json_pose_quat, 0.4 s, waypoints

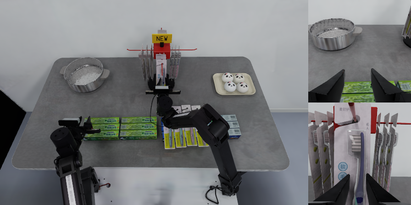R 479 -14 190, 99 -1 11, -1 -100 1, 20. L 236 329 208, 94 0 -35, 1 -100 0, 33. Camera -153 3 918, 56 3 -83, 2 -100 -2
{"right": {"position": [0.479, -0.014, 0.190], "rotation": [0.005, 0.667, 0.001, 0.745], "gripper": 0.020}, "left": {"position": [0.236, 0.329, 0.208], "rotation": [0.000, -0.820, -0.003, -0.572], "gripper": 0.033}}

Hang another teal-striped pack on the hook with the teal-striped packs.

{"right": {"position": [0.492, -0.011, 0.188], "rotation": [0.002, 0.636, 0.004, 0.772], "gripper": 0.000}, "left": {"rotation": [0.000, -0.818, -0.007, -0.575], "gripper": 0.034}}
